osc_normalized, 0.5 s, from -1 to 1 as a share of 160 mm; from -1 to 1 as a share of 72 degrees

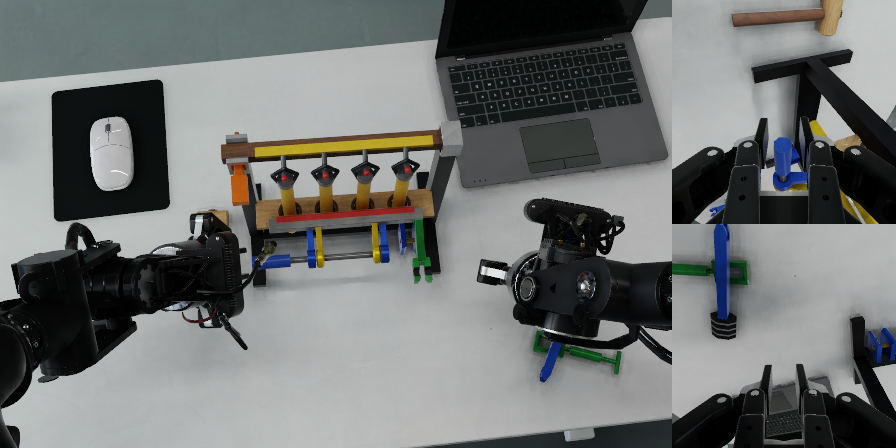R 383 -208 136, 33 -9 -94, 29 96 1, 23. L 433 147 131, 33 -37 -87, 93 -1 36, 29. Camera 93 54 1212, 33 -3 -94, -9 -100 0

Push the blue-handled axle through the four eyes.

[-0.023, -0.460, -0.420, 0.013, 0.128, -0.144, 0.46, 0.001, 0.004, 0.002, 0.001, -0.002, 0.002, 0.33]
